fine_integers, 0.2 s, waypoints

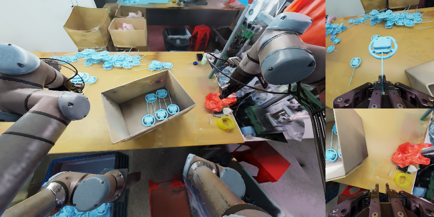R 380 -330 353, 0 0 -100, 24 -97 0, 20. L 455 469 334, 42 29 -86, 22 -95 -22, 4. Camera 75 18 755, 51 -5 -86, -5 -100 3
38003,-33021,35253,31176,3776,51,1964,45527,46936,33401,-27878,-2435,-6650,412

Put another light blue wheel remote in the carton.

37916,-33011,35261,31111,3775,155,1947,38109,37671,36126,-27967,-1777,-6706,0
